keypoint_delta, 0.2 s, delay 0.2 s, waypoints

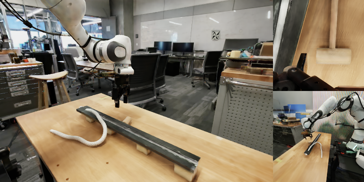R -79 309 712, -4 99 -11, 39 12 91, 83. Camera 410, 0 31 95, 100 0 0

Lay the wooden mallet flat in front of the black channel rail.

R503500508498501498503500506
